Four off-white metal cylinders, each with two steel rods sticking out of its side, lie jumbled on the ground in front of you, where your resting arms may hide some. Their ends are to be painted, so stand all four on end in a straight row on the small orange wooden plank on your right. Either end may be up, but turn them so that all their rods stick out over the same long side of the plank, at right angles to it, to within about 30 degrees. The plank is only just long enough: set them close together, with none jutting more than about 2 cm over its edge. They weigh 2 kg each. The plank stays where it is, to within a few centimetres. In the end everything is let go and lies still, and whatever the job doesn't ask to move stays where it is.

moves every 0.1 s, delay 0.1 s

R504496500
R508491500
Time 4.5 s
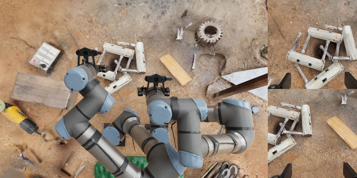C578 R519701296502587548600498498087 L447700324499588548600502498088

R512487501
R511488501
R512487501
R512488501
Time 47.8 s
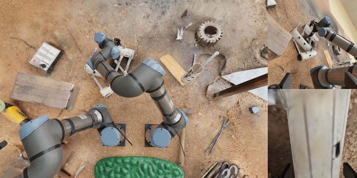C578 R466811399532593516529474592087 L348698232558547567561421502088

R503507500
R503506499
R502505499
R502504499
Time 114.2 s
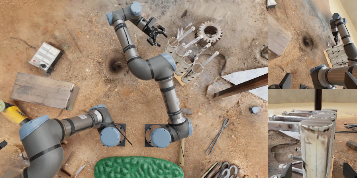C578 R552760388579525443442500419087 L348698232558547567561421502088

hold
hold
hold
hold
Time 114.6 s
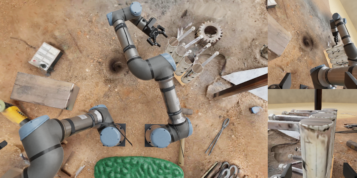C578 R552761388579525443442500419087 L348698232558547567561421502088

hold
hold
hold
hold
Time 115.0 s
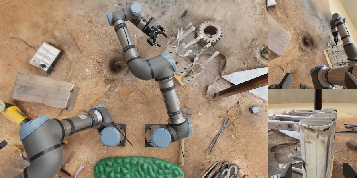C578 R552761388579525443442500419087 L348698232558547567561421502088

done
